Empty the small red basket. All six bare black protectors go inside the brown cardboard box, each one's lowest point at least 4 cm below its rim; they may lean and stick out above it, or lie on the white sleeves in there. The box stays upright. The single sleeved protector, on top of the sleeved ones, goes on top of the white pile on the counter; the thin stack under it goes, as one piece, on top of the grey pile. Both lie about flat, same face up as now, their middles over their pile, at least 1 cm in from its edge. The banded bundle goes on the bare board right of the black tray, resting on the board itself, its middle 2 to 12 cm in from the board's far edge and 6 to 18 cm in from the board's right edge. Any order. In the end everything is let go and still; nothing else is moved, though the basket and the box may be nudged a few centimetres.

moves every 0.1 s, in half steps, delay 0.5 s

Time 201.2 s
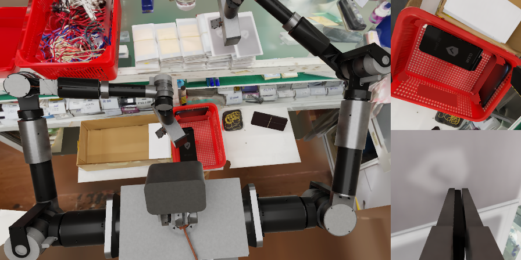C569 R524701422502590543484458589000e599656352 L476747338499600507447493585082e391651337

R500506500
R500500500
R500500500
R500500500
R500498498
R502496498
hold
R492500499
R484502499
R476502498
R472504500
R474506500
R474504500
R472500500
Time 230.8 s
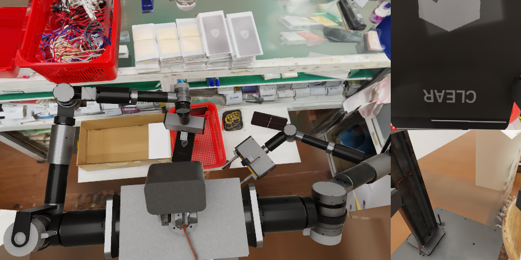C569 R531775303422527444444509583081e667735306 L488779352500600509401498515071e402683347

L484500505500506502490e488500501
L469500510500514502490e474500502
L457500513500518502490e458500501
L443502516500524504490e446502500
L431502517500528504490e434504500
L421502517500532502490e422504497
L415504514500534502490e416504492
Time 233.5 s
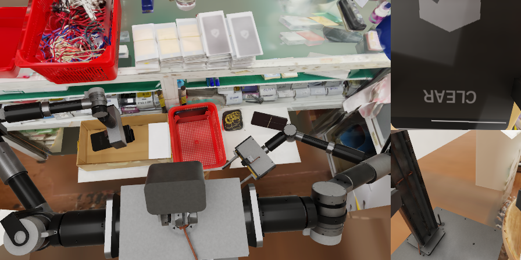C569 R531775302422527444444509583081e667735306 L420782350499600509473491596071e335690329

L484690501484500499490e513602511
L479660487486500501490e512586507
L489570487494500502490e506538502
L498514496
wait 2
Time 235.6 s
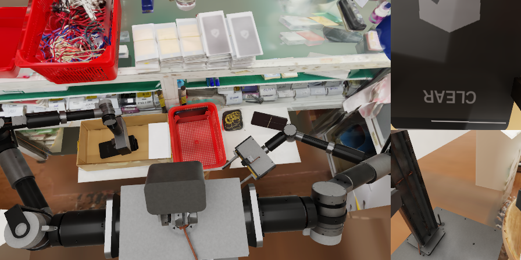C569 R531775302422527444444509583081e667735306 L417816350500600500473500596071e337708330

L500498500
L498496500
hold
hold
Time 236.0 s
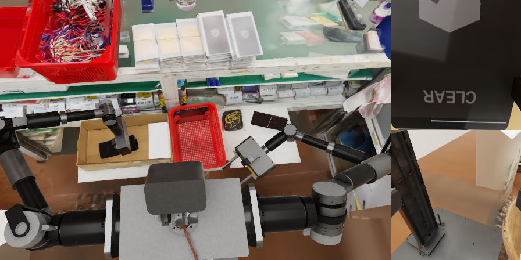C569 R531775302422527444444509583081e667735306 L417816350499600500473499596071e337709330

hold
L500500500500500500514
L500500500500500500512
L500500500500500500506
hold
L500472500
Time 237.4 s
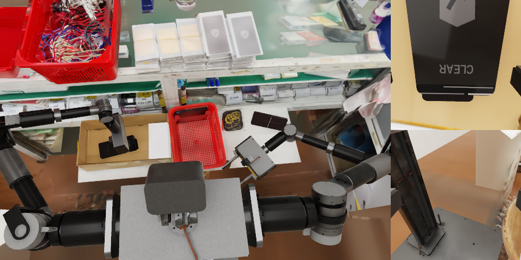C569 R531775302422527444444509583081e667735306 L417803349499600502473498596082e334703329

L500486502
hold
hold
hold
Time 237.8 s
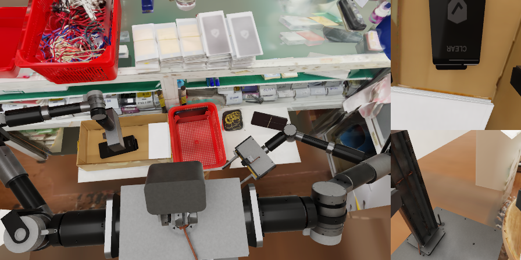C569 R531775302422527444444509583081e667735306 L417783348499600508473492596082e332695327

hold
hold
hold
hold
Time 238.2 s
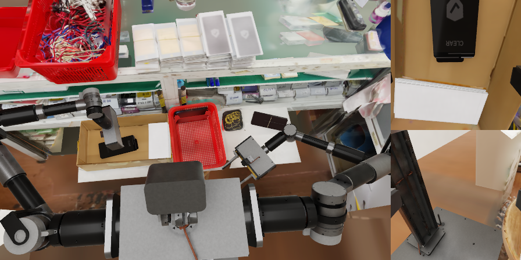C569 R531775302422527444444509583081e667735306 L417778348499600509473491596082e331692326

hold
hold
hold
hold
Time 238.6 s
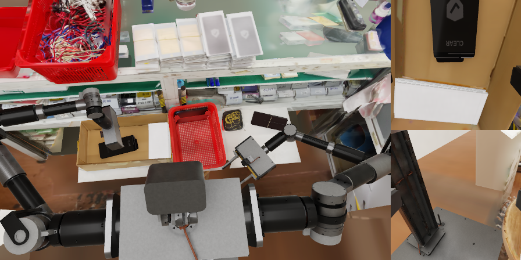C569 R531775302422527444444509583081e667735306 L417778348499600509473491596082e331692326

hold
hold
hold
hold
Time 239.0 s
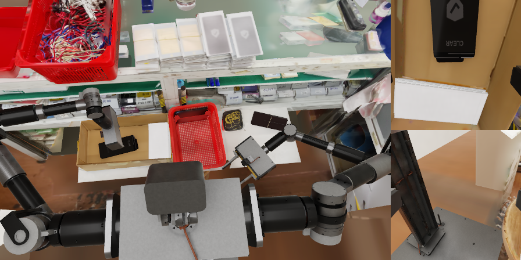C569 R531775302422527444444509583081e667735306 L417778348499600509473491596082e331692326

done
